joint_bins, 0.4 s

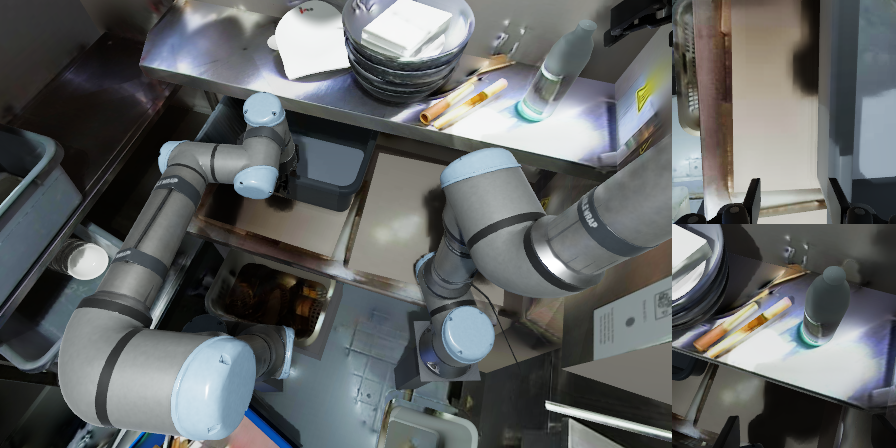R joints 10 -95 18 -18 -63 -78, 282 -431 739, 46 1 -89, -2 -100 -2, 88. L joints -98 -75 -114 -72 89 -78, 397 114 258, 15 -3 -99, 93 -33 15, 50. Camera -172 -11 1067, 48 0 -88, -2 -100 -1

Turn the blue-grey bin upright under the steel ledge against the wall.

128 128 128 128 128 128 255 128 127 128 128 128 128 146
